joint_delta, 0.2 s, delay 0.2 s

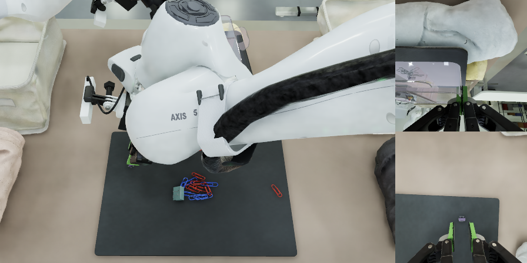R joints 28 19 23 -115 10 146 -51, 397 113 50, -2 34 -94, 100 6 0, 26. L joints -14 30 -8 -87 -43 129 -94, 670 28 136, 5 -63 -77, 99 12 -4, 3. Camera 1 0 701, 57 -1 -82, 0 -100 1

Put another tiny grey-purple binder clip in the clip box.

R514541495513481528515500 L500500500500500500500497
